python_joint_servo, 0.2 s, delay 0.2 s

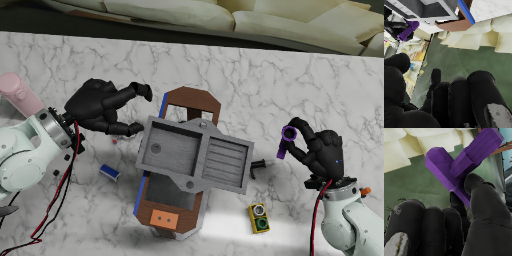R joints -46 -22 3 -92 -6 -15 -62, 488 -223 259, 29 96 -6, -88 24 -41, 21, tips 18 -134 185, 12 -161 183, -10 -138 116, 10 -132 107, 20 -121 92. L joints -21 -19 35 -117 -14 -6 14, 459 94 383, -12 -89 -43, 97 -19 14, 45, tips -12 127 195, -7 182 199, -10 135 108, 3 134 100, 19 124 93. Camera 168 -31 1122, 34 3 -94, 8 -100 0
right.servo_j([-0.797, -0.393, 0.050, -1.614, -0.111, -0.256, -1.083])
right.gripper.move(0.021)
right.move_thumb(0.018, -0.134, 0.185)
right.move_index(0.012, -0.161, 0.183)
right.move_middle(-0.010, -0.138, 0.116)
right.move_ring(0.010, -0.132, 0.107)
right.move_little(0.020, -0.121, 0.092)
left.servo_j([-0.372, -0.324, 0.614, -2.038, -0.250, -0.103, 0.253])
left.gripper.move(0.045)
left.move_thumb(-0.012, 0.127, 0.195)
left.move_index(-0.007, 0.182, 0.199)
left.move_middle(-0.010, 0.135, 0.108)
left.move_ring(0.003, 0.134, 0.100)
left.move_little(0.019, 0.124, 0.093)

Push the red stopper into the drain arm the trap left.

right.servo_j([-0.861, -0.543, 0.014, -1.402, -0.025, -0.435, -1.084])
right.gripper.move(0.000)
right.move_index(0.012, -0.162, 0.183)
left.servo_j([-0.373, -0.342, 0.631, -1.925, -0.417, -0.184, 0.075])
left.gripper.move(0.047)
left.move_thumb(-0.011, 0.128, 0.195)
